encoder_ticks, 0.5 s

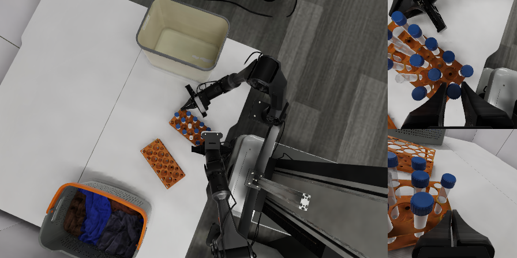R joints -3 115 -37 -58 -58 -4, 384 -177 71, 62 68 -40, 78 -55 28, 0. L joints -60 103 -68 -11 32 17, 213 -77 123, 17 -45 -88, -93 -37 0, 20. Camera 270 8 1033, 3 -12 -99, -92 -39 1
2017,3360,1631,1387,1393,2004,0,1369,3225,1271,1921,2411,2241,20

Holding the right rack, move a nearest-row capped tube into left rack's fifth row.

2019,3365,1639,1391,1409,2000,0,1402,3169,1035,1981,2697,2170,9
